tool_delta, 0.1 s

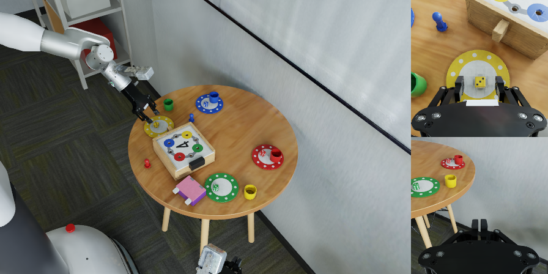R 89 798 302, 55 39 74, 83 -13 -55, 3. L -172 857 847, 60 76 -25, -38 0 -92, 41. Camera 911, 2 75 66, 100 -2 0

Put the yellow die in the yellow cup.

R500500500500500500501 L498500505500500500501
